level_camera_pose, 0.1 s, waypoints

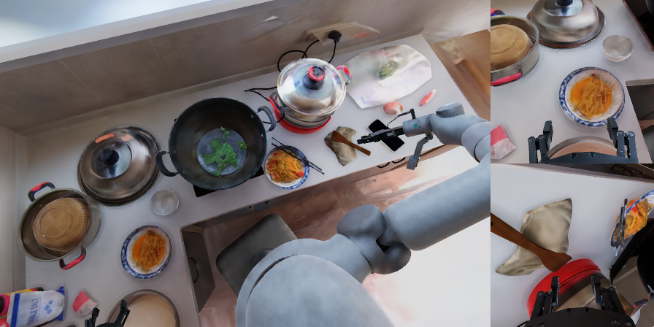R 458 806 364, -65 76 7, -67 -52 -52, 43. L -376 726 -188, -20 58 79, 96 -2 26, 70. Camera 931, 0 95 31, 100 0 0
R615701341435576507433448448043 L406681203480558579596498526070

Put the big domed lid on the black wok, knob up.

R614700341436577502429442459044
